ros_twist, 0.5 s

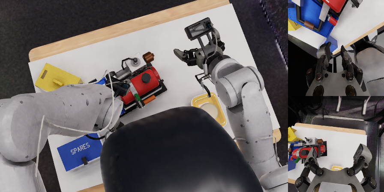R 451 -228 255, 79 16 -60, 17 -98 -4, 121. L 296 80 172, -5 -1 -100, -67 -75 4, 28. Camera 140 21 1270, 19 -6 -98, -29 -96 0

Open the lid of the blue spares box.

right_twist: {linear: {x: 0.000, y: 0.000, z: 0.000}, angular: {x: 0.00, y: 0.00, z: 0.00}}
right_gripper: {position: 0.121}
left_twist: {linear: {x: -0.032, y: 0.035, z: -0.010}, angular: {x: 0.09, y: 0.01, z: -0.70}}
left_gripper: {position: 0.028}
